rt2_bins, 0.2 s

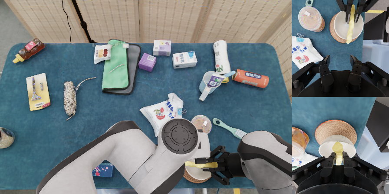R 252 -256 84, 2 59 -80, -100 3 0, 16. L 296 -127 150, 0 -9 -100, -100 1 0, 55. Camera 233 -33 834, 37 0 -93, -1 -100 0

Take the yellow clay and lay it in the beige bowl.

0 128 128 125 128 128 128 243 128 128 128 128 128 128 91
